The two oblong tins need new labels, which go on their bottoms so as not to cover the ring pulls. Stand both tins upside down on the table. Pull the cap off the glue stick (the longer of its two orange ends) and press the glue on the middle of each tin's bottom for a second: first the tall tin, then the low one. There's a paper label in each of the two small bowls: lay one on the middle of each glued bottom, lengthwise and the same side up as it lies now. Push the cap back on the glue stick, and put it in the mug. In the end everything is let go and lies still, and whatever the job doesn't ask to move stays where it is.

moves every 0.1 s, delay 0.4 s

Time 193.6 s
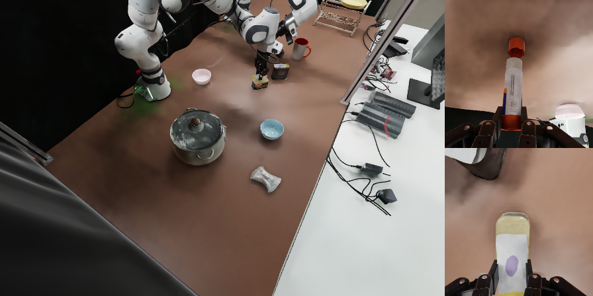C558 R552695502499600500533500406035e454569471 L560683570424565501499501400026e567573658

R497500500
R498500499
R499499499
R499499499
R499498499
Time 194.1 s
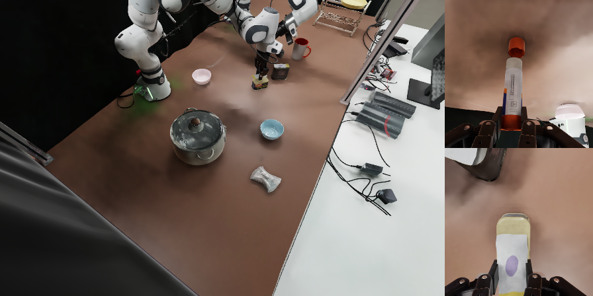C558 R552695502499600500533500406035e454569472 L560683570424565501499501400026e567573658

R506503501500502500490
R512508504500503499490
R514514505499503499490
R514520506500503499490
R512518505
R511514504
R511509502
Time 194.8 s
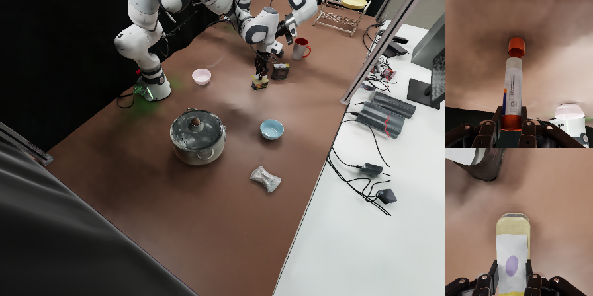C558 R553696502500600499531499405035e454569472 L560683570424565501499501400026e567573658

R511505501
R510504502 L500506500
R509504502 L501511499500500501490
R507505502500500501522 L501517499
R505504501500500501522 L501521498
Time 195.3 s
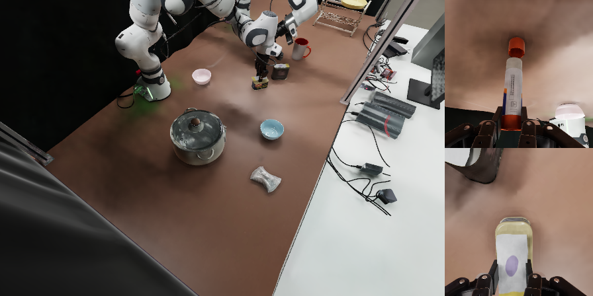C558 R553699503501600499529499404035e456571472 L560683569424565501499501400026e567573658

R502503500500500501522 L501523497500500502490
R500501499499500501515 L500523496
R497481498499500501506 L501522495
R496462498 L501522494500499502490
R481437497 L501515493
